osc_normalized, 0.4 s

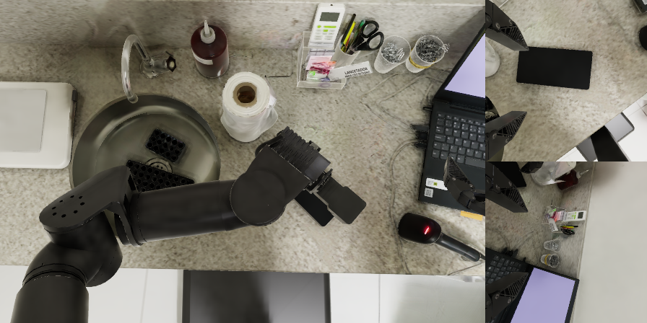R 381 -336 390, 80 22 -56, 27 -96 1, 103. L 340 -39 217, -1 -2 -100, -76 65 -1, 103. Camera 227 53 1072, 17 0 -98, 2 -100 0

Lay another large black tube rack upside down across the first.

[0.000, 0.000, 0.000, 0.000, 0.000, 0.000, -1.00, -0.037, 0.713, 0.136, 0.012, 0.003, 0.237, -1.00]
